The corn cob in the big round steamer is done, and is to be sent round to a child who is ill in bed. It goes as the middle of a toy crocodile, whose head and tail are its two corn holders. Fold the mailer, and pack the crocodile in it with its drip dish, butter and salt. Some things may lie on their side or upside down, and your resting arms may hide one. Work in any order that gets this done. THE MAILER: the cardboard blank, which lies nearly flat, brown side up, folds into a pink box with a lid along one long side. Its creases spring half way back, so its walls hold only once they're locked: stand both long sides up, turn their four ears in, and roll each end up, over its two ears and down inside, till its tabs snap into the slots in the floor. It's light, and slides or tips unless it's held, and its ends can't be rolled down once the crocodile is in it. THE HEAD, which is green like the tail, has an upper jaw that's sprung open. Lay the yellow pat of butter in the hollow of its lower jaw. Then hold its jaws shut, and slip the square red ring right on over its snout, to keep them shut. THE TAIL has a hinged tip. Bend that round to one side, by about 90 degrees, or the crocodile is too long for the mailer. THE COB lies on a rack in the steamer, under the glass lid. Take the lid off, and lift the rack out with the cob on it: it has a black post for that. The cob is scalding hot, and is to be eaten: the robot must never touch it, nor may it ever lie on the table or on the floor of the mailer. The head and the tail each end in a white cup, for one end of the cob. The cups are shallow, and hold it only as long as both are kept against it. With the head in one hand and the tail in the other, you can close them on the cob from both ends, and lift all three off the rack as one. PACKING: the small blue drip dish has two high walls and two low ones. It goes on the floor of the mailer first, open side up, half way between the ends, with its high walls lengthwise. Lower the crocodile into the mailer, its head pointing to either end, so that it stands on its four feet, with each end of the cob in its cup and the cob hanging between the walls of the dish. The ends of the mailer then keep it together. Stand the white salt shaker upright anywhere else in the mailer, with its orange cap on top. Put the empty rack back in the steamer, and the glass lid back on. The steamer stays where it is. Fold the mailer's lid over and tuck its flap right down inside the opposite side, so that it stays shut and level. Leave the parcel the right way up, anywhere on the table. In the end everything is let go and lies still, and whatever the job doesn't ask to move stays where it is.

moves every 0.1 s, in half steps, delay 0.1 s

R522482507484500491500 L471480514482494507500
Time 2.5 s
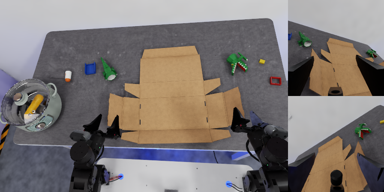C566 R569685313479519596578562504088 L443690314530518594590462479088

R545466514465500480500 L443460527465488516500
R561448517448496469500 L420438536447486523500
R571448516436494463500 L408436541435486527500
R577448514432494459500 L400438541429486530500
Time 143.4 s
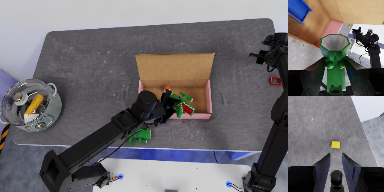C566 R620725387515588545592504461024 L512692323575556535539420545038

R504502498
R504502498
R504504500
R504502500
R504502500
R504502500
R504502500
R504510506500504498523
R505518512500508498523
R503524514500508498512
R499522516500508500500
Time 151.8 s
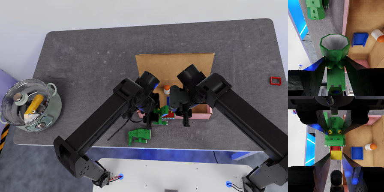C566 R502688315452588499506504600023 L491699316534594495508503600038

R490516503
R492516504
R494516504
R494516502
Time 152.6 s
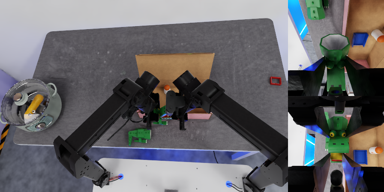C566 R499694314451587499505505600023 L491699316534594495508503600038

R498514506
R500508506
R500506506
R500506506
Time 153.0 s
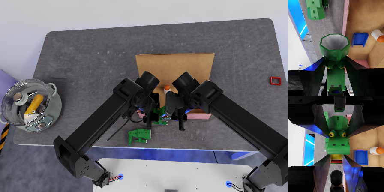C566 R499695314451587499505505600023 L491699316534594495508503600038

R500506506
R502504504
R502504504
R502504504
R502504506
R502504506
R502504506
R502504506
R502504504
R500504504
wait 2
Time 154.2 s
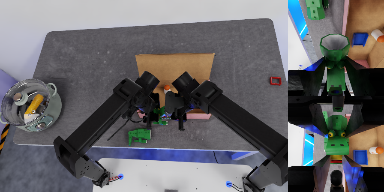C566 R499696315452588499506504600023 L491699316534594495508503600038

hold
R502504504
R504506504
R504510504
R504512504
R502508502
hold
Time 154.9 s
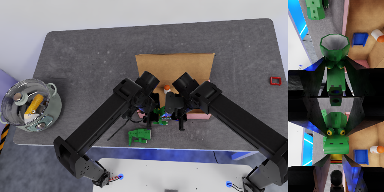C566 R499697315452588499507504600023 L491699316534594495508503600038

hold
hold
R502500502500498500540
R502500502500498500540
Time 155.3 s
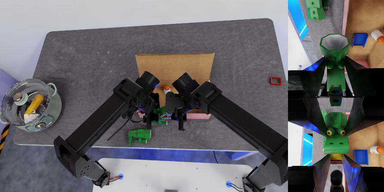C566 R499697315452588500507504600027 L491699316534594495508503600038

R502500500500500500536
R500500498500500500516
hold
hold
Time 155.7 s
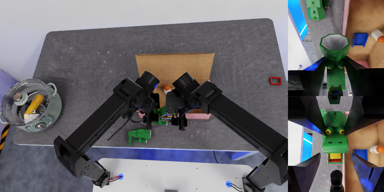C566 R499698315452588499506504600066 L491699316534594494508503600038

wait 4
R514468499
R530438498
R575454514498520498500
R607488525494536494500
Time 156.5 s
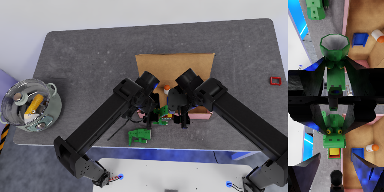C566 R503691316452587502508503600066 L491699316534594494508503600038

R626522538492548492500
R628534541494554492500
R629536545496556494500
R627532550498558496500
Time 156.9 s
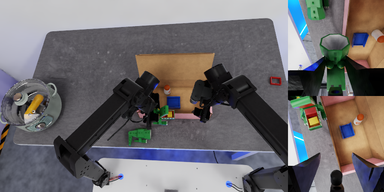C566 R528694324458590512538506592066 L491699316534594494508503600038

R625532550498558496500
R625532548496560496500
R627534548496560496500
R629534547496560496500
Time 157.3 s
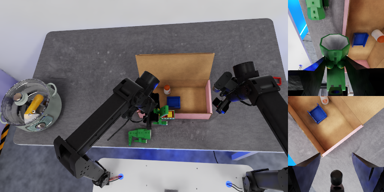C566 R556702334469591526574506567066 L491699316534594494508503600038

R629538547496558496500
R629536547496556496500
R629536545496554498500
R629534547496554498500
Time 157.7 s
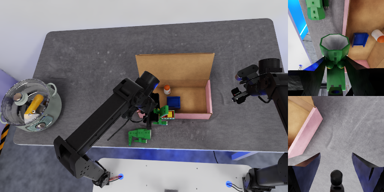C566 R579708342480593532592506540066 L491699316534594494508503600038

R629534547498552498500
R629534545498548496500
R626534544496546496500
R622534542496542498500
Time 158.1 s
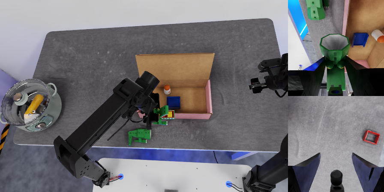C566 R605715351493594534600505508066 L491699316534594494508503600038

R610532536496536498500
R598530531496532498500
R571532524498524500500
R551536519498518500500
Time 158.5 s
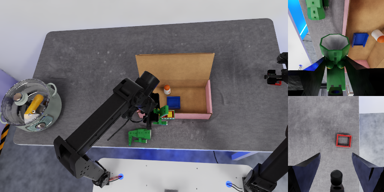C566 R625720358501594533599503486066 L491699316534594494508503600038

R527526511498510500500
R512512505
R506504502
R506504500
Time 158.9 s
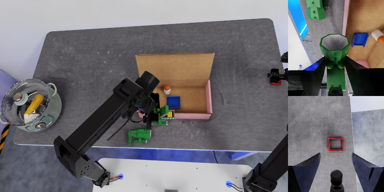C566 R629724360503594533598503481066 L491699316534594494508503600038

R506506498
R506506498
R504506498
R504506498
R504506498
R504506498
R504506498
R504506498
R504504500
hold
